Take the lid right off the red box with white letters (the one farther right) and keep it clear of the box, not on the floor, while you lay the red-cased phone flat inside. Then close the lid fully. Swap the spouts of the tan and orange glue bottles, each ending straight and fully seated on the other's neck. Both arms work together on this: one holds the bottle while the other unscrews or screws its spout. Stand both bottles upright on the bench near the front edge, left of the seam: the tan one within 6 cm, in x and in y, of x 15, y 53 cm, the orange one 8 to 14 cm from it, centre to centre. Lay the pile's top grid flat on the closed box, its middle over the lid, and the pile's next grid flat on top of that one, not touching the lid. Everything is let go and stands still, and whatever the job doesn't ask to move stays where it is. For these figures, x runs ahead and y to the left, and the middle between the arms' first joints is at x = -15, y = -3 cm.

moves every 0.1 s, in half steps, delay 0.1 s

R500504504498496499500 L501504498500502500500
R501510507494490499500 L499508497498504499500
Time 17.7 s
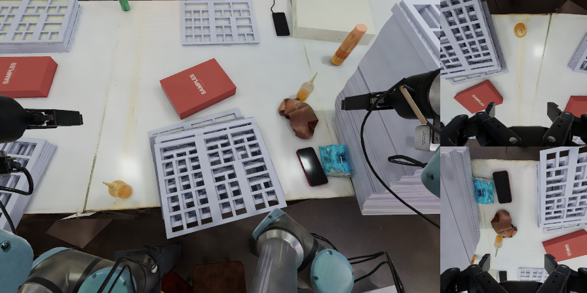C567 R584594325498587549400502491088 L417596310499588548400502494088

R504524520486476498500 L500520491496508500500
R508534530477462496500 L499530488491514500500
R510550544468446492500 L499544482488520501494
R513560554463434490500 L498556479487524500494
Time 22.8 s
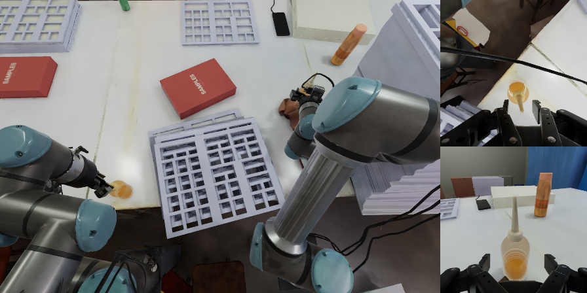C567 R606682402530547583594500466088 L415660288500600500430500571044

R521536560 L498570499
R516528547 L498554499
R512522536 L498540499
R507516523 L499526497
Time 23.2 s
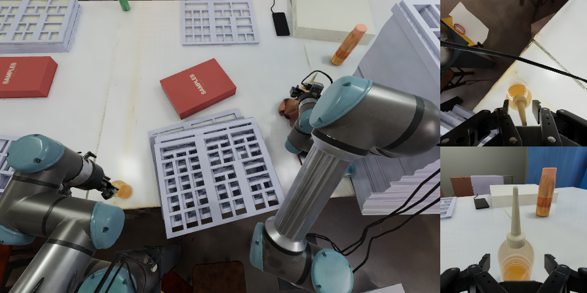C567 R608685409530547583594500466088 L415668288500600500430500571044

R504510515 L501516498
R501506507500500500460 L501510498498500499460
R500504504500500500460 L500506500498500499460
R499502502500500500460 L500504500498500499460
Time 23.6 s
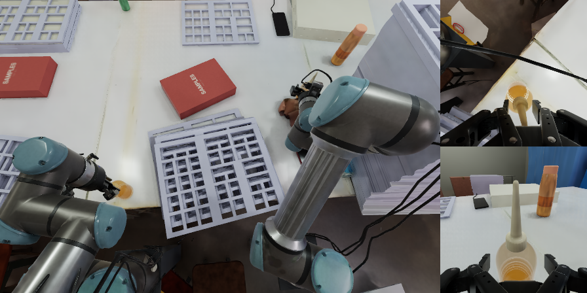C567 R609687411530547583594500466088 L415670288500600500430500571044

hold
R497500501500500500460 L500502500500500500471
R500500500500500500460 L500500500500500500474
R500500500500500500460 L500500500500500500474
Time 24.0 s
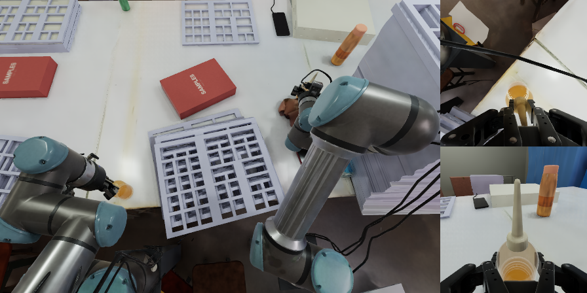C567 R609687411530547583594500466061 L415670288500600500430500571026

R500500500500500500460 L500500500500500500474
hold
R498488499 L498498499
R497476497 L498494499
R494438493 L498488499
R492402490 L500480500
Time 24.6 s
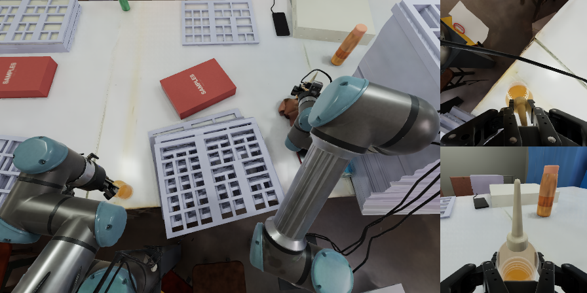C567 R608685411530547583594500466061 L415670288500600500430500571026

R476372485500496500490 L492472498
R461352480500492500490 L483468499
R419362474500480500490 L455470497
R381378467500468500490 L432474495
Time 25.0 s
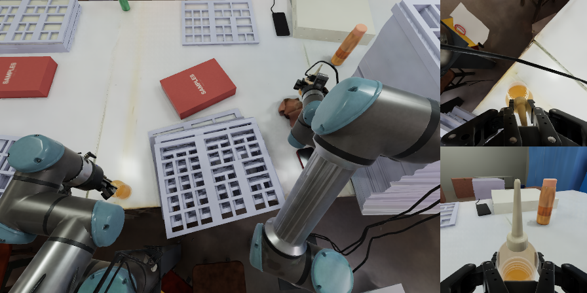C567 R605670409528547584595500468061 L414667288500600499430501571026

R332408463500454500490 L404482493
R296432460500444500490 L383488491
R269450456500436500490 L368494490
R255462454500432500490 L358496488
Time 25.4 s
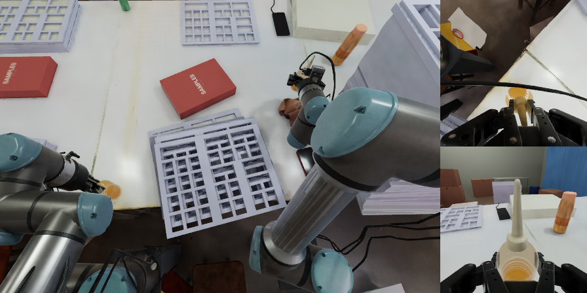C567 R585660405511547587599500487061 L402665287500600499430501571026

R247468452500428500490 L354496488
R245470451500428500490 L352498487
R243470451502426501490 L350498486
R242470448502426501490 L350498486
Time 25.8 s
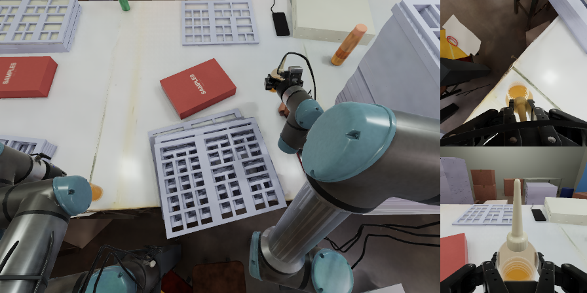C567 R554656400485547587599500517061 L385665286500600499430501571026

R242472448502426501490 L358502488
R242472448500426500490 L366506489
R242470448500426500490 L400516492
R242470448500426500490 L432528495
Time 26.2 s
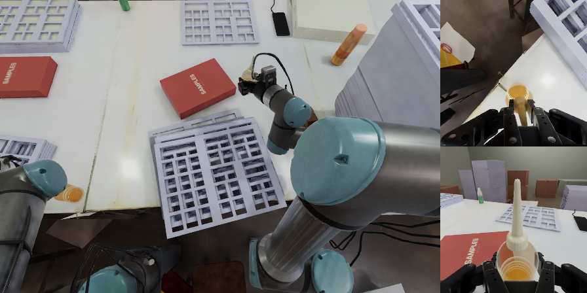C567 R523653394459547578589500546061 L368666284500600500430501571026

R244472444500428500490 L460528497
R246476439502428501490 L478526499
R251486428500430500490 L489518499
R256494419500430500490 L496512498
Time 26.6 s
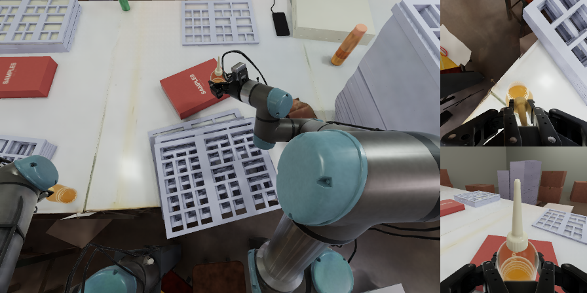C567 R492650388438547562571500571061 L364669284500600500430500571026

R260504403500432500490 L498506499500500500518
R265512393500432500490 L501504498500500500518
R270522382500434500490 L501502498500500500518
R274526374500434500490 L500500500500500500518
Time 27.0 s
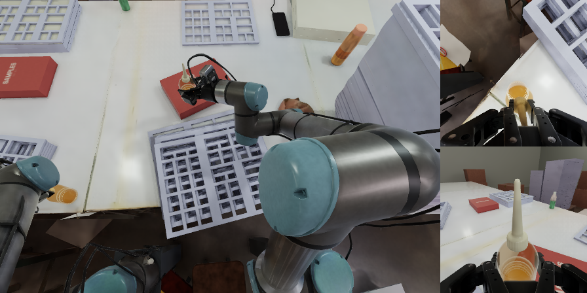C567 R463651376423547542548500588061 L363670284500600500430500571030

R276532369500436500490 L500490500500500500513
R278534365499436502490 L500478500
R279534363499436502490 L500448500
R281534364499436502490 L499418502
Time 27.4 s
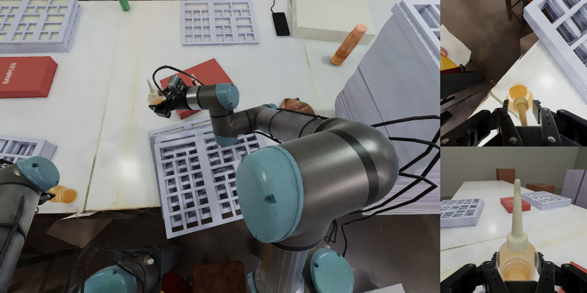C567 R436655361414547520523500597061 L364669283500600499430501571044

R281534364500436500490 L496388505
R281534364502436501490 L495366506
R281536362502436501490 L485366519502504501500
R281536362500436500490 L474370532502506501500
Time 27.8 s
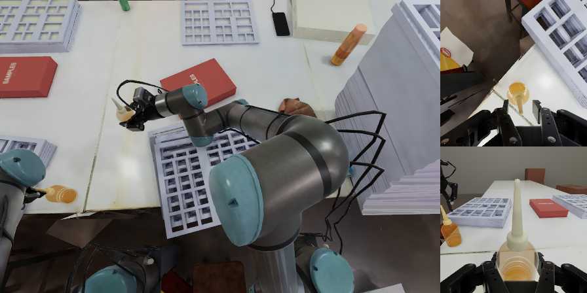C567 R413659347412547500500500600061 L363658284500600499430501571044

R281536362500436500490 L455394554500512500500
R283536363500438500490 L439414575500514500500
R292538367500440500490 L428442590500518500500
R301540372499444502490 L419462599500520500500
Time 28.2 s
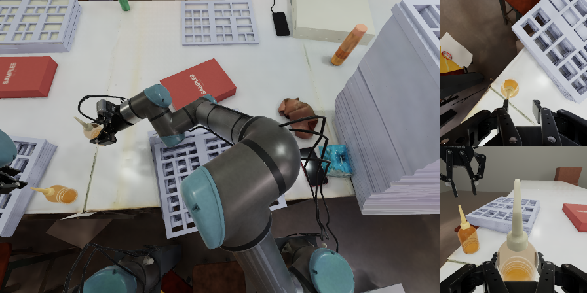C567 R383664329416548474470500595061 L357644291500600500434500575044

R320544380500450500490 L428484590500518500500
R336548387498456499490 L435500580500516500500
R357552399498464499490 L454516558500510500500
R374558409498470499490 L468528540500506500500
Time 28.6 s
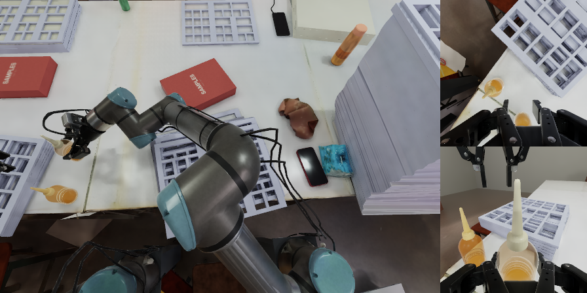C567 R362670315423548457452500587061 L349643301500600499439501579044

R392558420498476499490 L480532524
R404560425498480499490 L490534513
R424550441498486499490 L495526506
R440542453498488499490 L499520502
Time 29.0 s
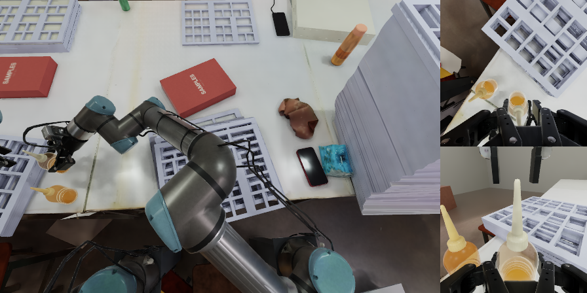C567 R349677306428548450443501582061 L347646304500600500440501580044

R461528469500492500490 L499510502
R478516481 L500504500
R489508491
R494502495
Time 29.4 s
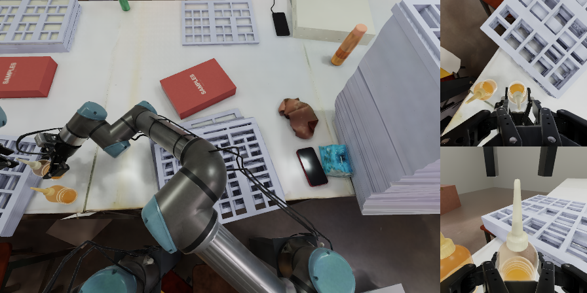C567 R344680302430548447441502581061 L347648304500600499440501580044

R497500497
hold
hold
hold
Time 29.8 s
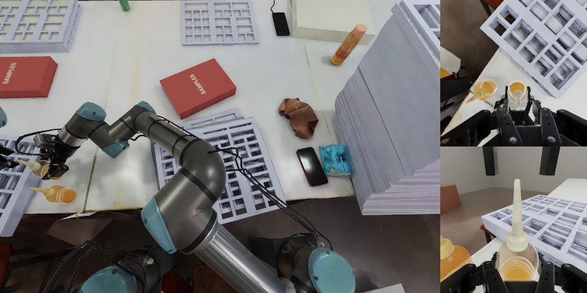C567 R344680302430548447440501580061 L347648304500600499440501580044

hold
R500502500 L500506500
L502514501
R502506501 L504534502
R502508501 L505554502
R502512501 L505572502
R501514503 L507584503
R501518503 L505590502
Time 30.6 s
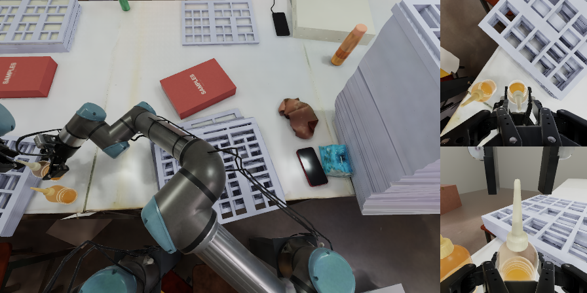C567 R344681302430548447440501580061 L347654304500600500440501580044

R499518502 L504592502
R499518502 L504580502
R499516502 L502570501
R499512502 L502552501
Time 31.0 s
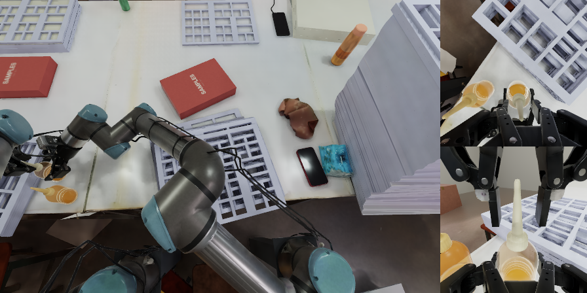C567 R344683302430548447440502580061 L348664304500600500440501580044

R501508503 L502538501
R501504503 L502524501
L502516501
L502510501500502500460
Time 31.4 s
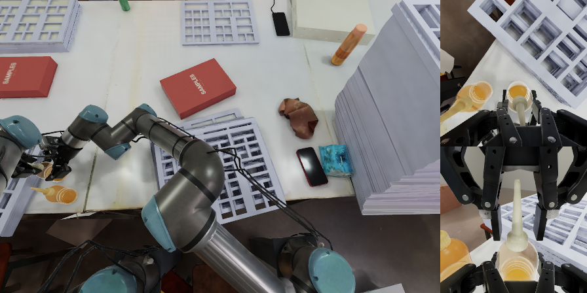C567 R344684302430547447440501580061 L348669304500600500440501580044

L501506503500500500460
L501504503500500500460
hold
L502502501500500500470
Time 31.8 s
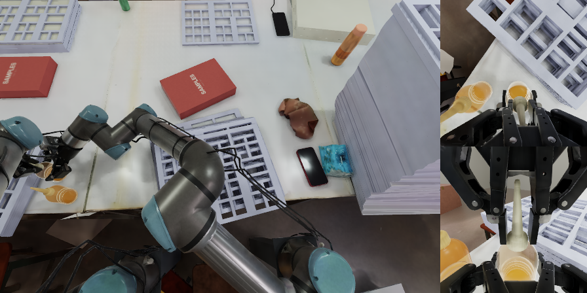C567 R344684302430547447440501580061 L348669304500600499440501580028

L500502500502500501474
L500502500502500501474
L500502500500500500474
hold
